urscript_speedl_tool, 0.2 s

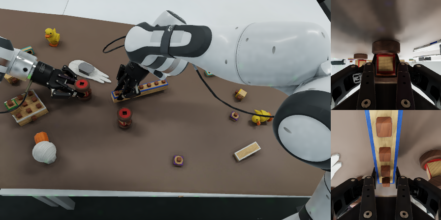R -62 663 468, -45 87 -21, 42 0 -91, 32. L -198 680 479, 87 50 -3, 4 -1 100, 32. Camera 714, 14 84 53, 99 -16 0

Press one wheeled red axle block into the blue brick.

speedl(in_tool([0.000, 0.000, 0.000, 0.00, 0.00, 0.00]), a=5) # right
rq_move(255) # right
speedl(in_tool([0.006, -0.001, 0.003, 0.00, 0.00, 0.00]), a=5) # left
rq_move(255) # left
